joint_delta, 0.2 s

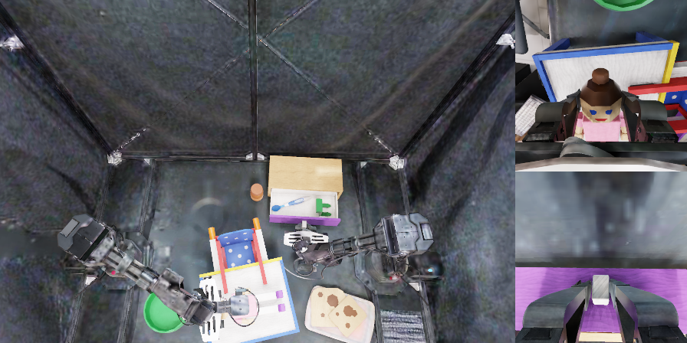R joints 3 6 41 -49 58 -52, 132 -187 46, 64 -5 -77, 6 100 -2, 16. L joints -28 5 -2 9 78 -39, -176 91 214, 4 -20 -98, 99 15 1, 50. Camera -231 -23 1260, 43 1 -90, 2 -100 0

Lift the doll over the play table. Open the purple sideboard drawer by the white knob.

R501500500500501500484 L473541460528494425458
